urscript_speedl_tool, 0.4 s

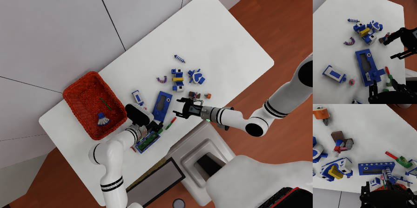R 99 715 55, -66 72 22, -32 0 -95, 49. L -1 711 -9, 44 86 27, 79 -23 -56, 44. Camera 825, 0 100 9, 100 0 0

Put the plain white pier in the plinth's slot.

speedl(in_tool([-0.001, 0.001, -0.001, 0.00, 0.00, 0.00]), a=5) # right
rq_move(53) # right
speedl(in_tool([0.028, -0.076, -0.006, 0.17, -0.10, 0.68]), a=5) # left
rq_move(69) # left
